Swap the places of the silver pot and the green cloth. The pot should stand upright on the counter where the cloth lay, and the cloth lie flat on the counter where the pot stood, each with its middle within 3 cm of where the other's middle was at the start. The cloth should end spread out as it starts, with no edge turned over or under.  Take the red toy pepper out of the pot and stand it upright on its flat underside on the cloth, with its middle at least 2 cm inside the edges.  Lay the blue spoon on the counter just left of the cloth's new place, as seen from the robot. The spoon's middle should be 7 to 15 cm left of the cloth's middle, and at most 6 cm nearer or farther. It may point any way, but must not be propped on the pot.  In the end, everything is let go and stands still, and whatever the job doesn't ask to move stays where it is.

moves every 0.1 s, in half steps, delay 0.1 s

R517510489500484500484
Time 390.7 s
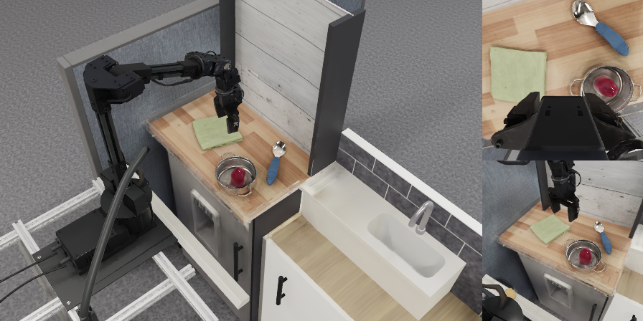C547 R494704469505600500458502591056

R534516476497468503484
R544522470497466503490
R548526469499468503500
R548524469499466503500
R548522469500466504500
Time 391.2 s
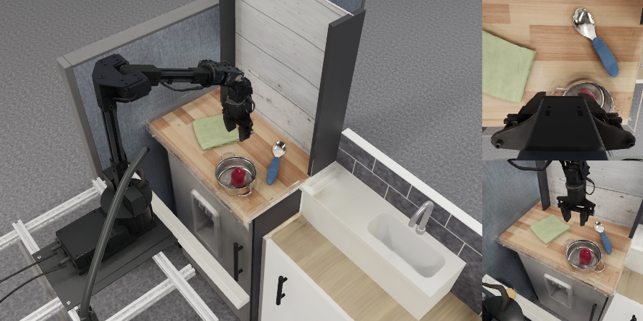C547 R501708464504600499432503573040

R549522472500466504500
R549522472501468502500
R549524471501466502500
R549522471501468502500
R533514481501484502500
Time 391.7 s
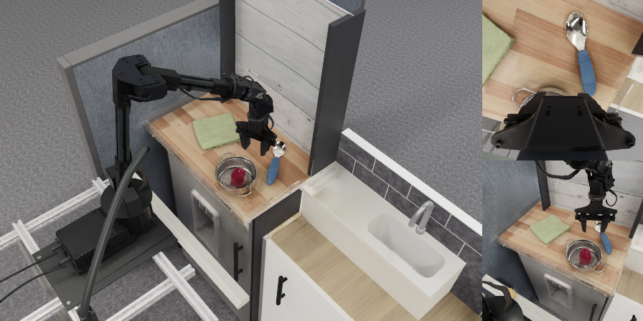C547 R511714457501600499411502545040

R528512485501486502500
R528514485501478502500
R528516485501480502500
R522510490503490501500
R514512492502496499500
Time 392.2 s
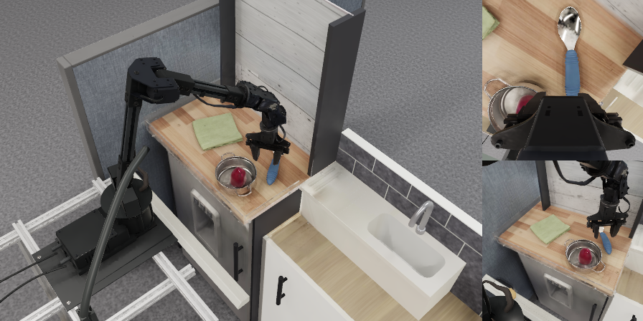C547 R517717453500600499404500529040

R513512495
R509514495501498502500
R509516495
R509516495
R509516496500498500500
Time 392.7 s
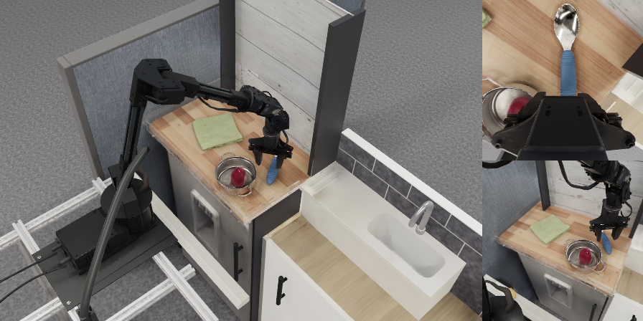C547 R519720453500600499404500527040

R507510497
R506504498
R507500495
R506500498
R506500498
R506500498
R506500498
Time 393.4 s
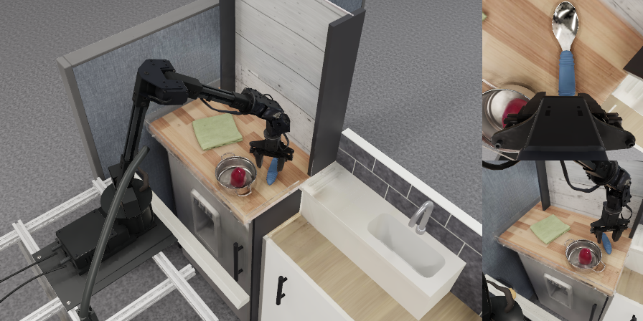C547 R519722452500600499403500526040

R504500499
hold
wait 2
R500518506
R501536513
R498540511
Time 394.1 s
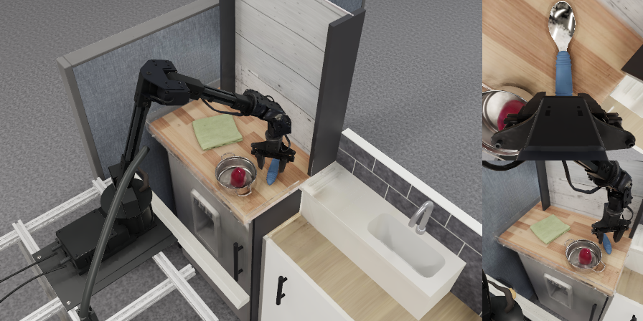C547 R520724452501600499403501526040

R497536508
R494522507501500502460
R493508505501500502460
R493502505500500500474
R495502504500500500477
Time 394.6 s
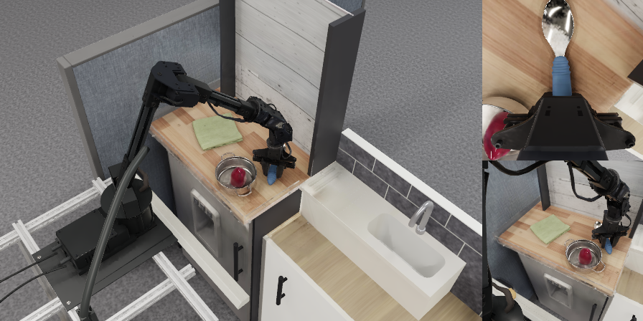C547 R521729453501600500404501527024

R495502504500500500477
R496500506500500500477
R497480503
R497460503
R498450501
R500446500
R503466501
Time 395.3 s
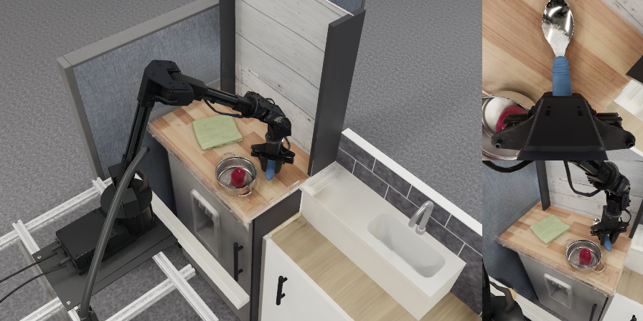C547 R520724453499600499403500526024

R503484501
R500494500
R500494500
R500494500
R501494497
R502494499
R500494500
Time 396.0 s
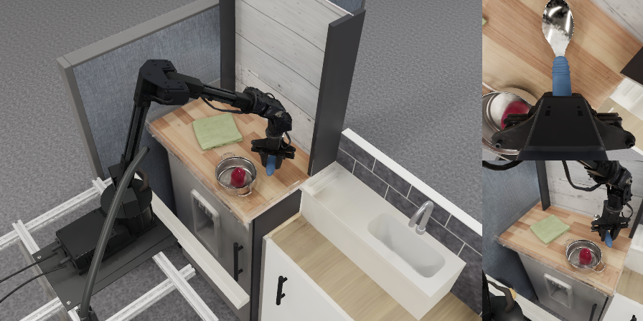C547 R520722453500600500403500526024

hold
hold
hold
hold
R494478500500492500490
R488454502500484500490
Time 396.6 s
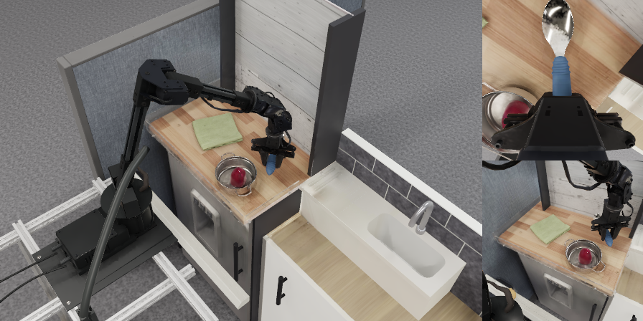C547 R520721453500600500403500526024

R466454511501472497490
R444470517501464497490
R427488517500464500490
R423498517500464500490
R441500514500472500490
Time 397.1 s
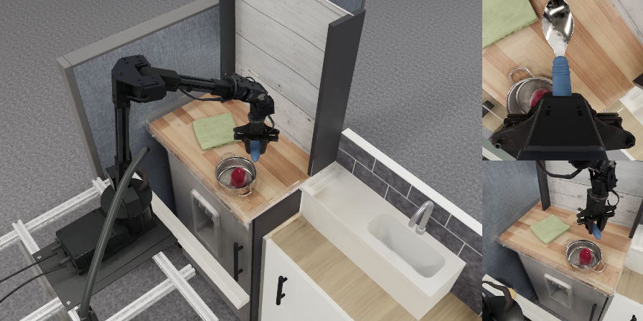C547 R508713456500600500400500504024

R446500514501474497490
R437502514501470497490
R443502513500472500490
R441502514502472499490
R435502514502470499490
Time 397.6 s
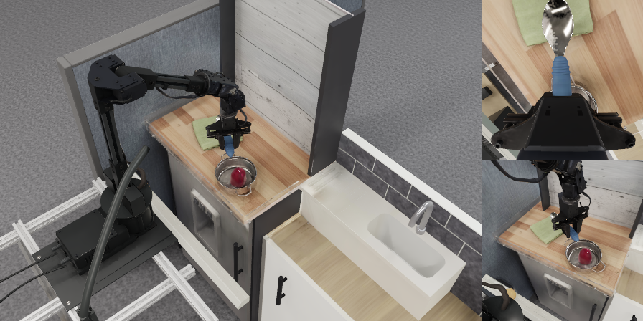C547 R494713459499600499402499483024

R443502513499472498490
R444506515501470497490
R436510516502466499490
R452508510500474500490
R472530506500486500490
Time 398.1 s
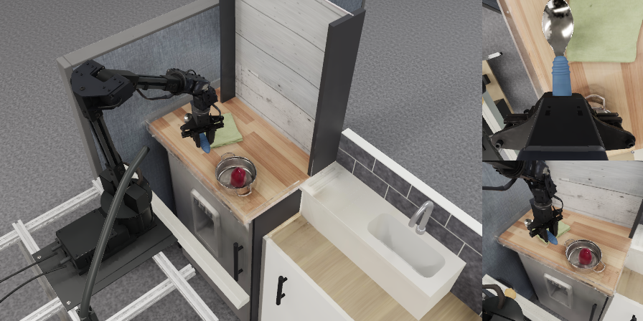C547 R479713463499600499408499461024

R482546505502492499490
R483542500500494500490
R488540496
R495536498
R496536495
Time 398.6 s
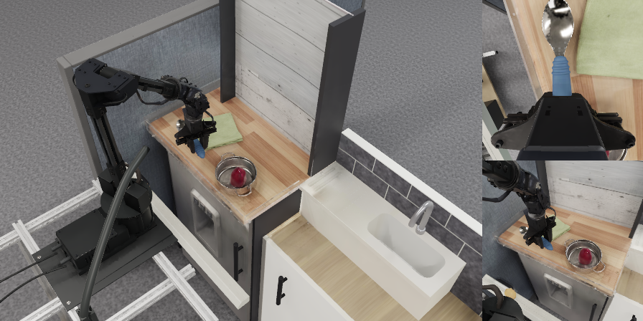C547 R477720464502600501410502456024

R497530497
R497524497
R497520497
R496522495
R497522497
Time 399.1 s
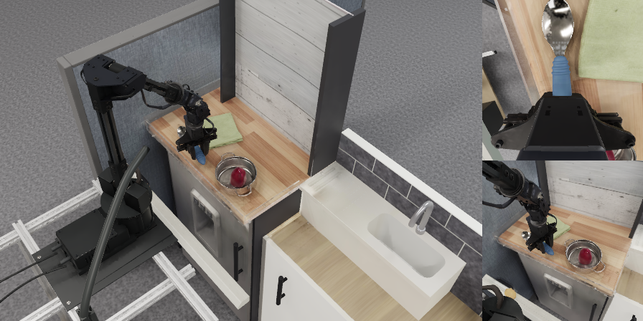C547 R477725464502600501410502456024

R496522495
R497516497
R495510498499498503514
R497508497498498501514
R497506497500498500513
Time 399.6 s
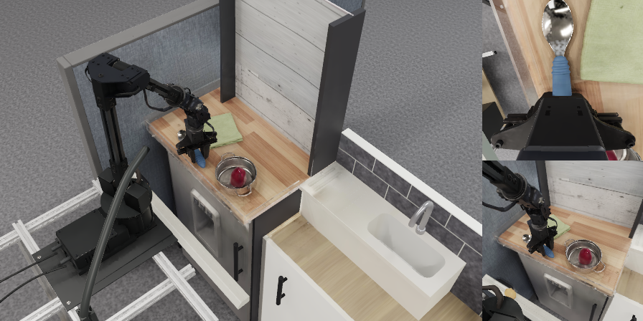C547 R476728464501600501410501457029

R497506499
R497506497
R497506497
R497504497
hold
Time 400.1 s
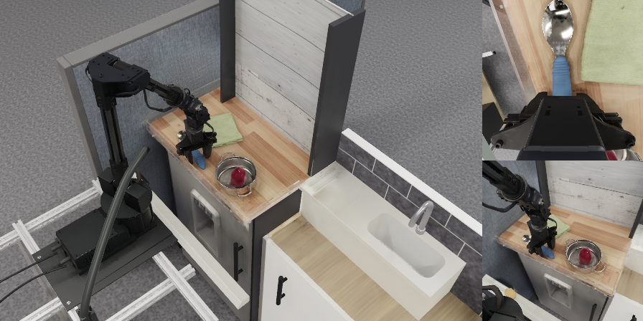C547 R476728464502600501410502456037

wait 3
R501482504
R505464509
R507444508500504500500
R507430506502508499500
R515436499503514497484
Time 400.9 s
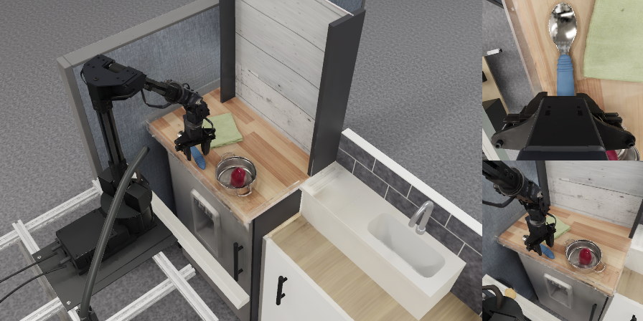C547 R475723463499600498410498456037

R522444491504520494484
R529464476503530497490
R538478464502538495500
R541488456502540495500
R538490453501538497500
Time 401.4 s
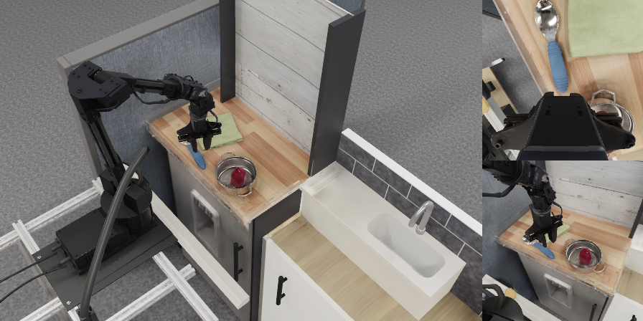C547 R480715459499600501403500474022

R526494467499526498500
R522494472501524497500
R522494472499524498500
R522494472499524496500
R519494476499520496500
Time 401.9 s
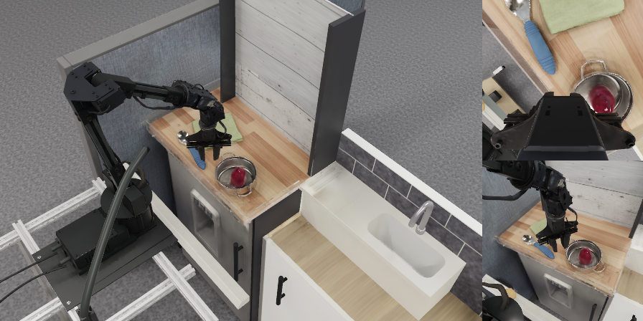C547 R485715452500600501400500494022

R515494483501512497500
R512498487501508497500
R511502489500508496500
R511506489499510498500
R513508491499508498500
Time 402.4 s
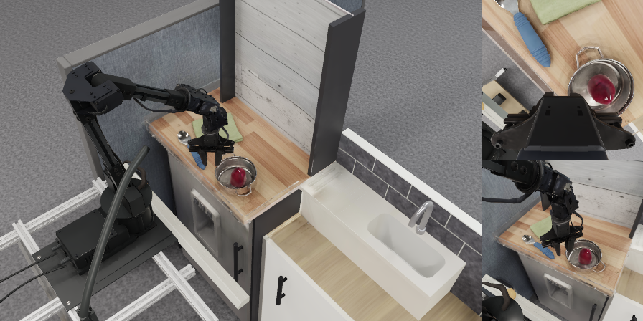C547 R486715449499600500400499502022

R511508489500508496500
R510504492500506496500
R509500495
R507496497
R507496497
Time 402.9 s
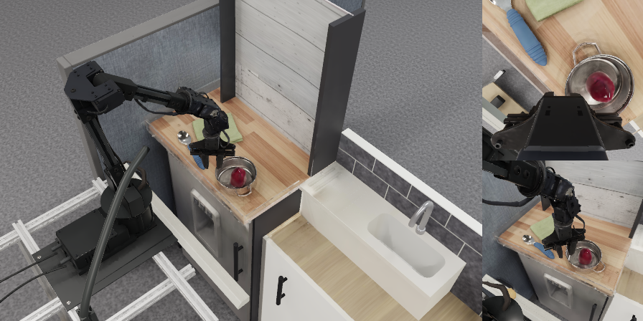C547 R486717448500600501400500504022

R507496497
R507496497
R506498498
R506498498
R504498500
R504498500
hold
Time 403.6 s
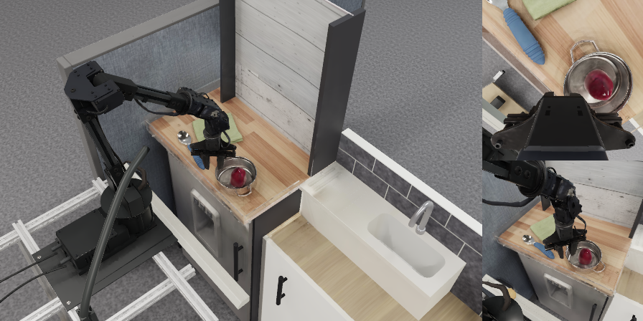C547 R487717448500600500400500506022

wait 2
R500524500500502500500
R500548500
R495552498
R492544497498502505500
R495524498498500505479
R493512498498500505479
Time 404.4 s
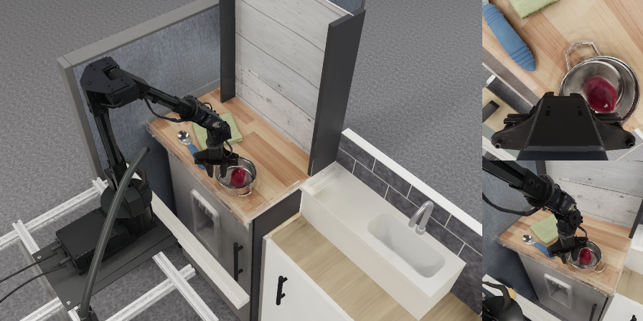C547 R489725448503600501400503506016

R494504500499500503491
R493504498499500503495
R493504498500500504495
R493504498500500504495
R495480498
R496456500
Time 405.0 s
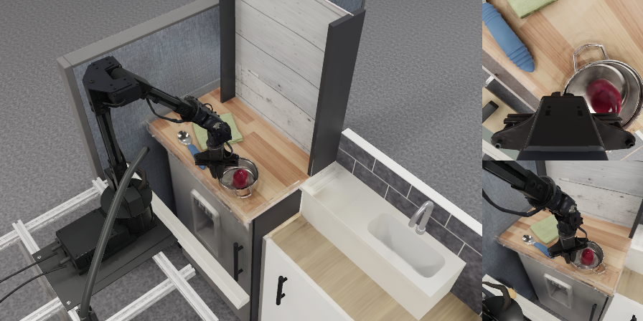C547 R489725448503600501400503506006

R497446499
R507444506
R511460506504502494495
R508480505504502494495
R506490504
